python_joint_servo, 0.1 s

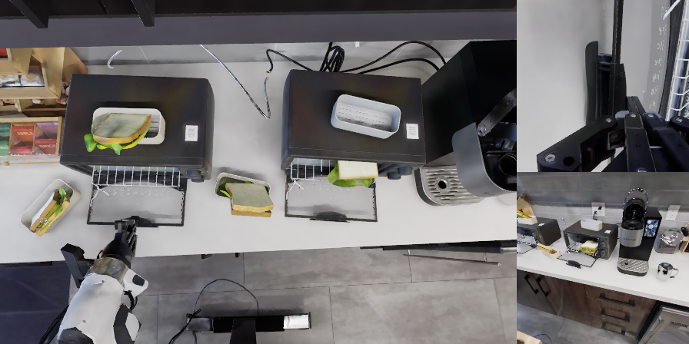R joints 87 45 -36 -133 52 201 102, 510 322 63, 71 -1 -70, 70 -1 71, 0. Camera 452 9 963, 21 -3 -98, 0 -100 3
arm.servo_j([1.526, 0.793, -0.629, -2.327, 0.912, 3.514, 1.778])
arm.gripper.move(0.000)

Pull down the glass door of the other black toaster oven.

arm.servo_j([1.530, 0.785, -0.632, -2.331, 0.916, 3.510, 1.775])
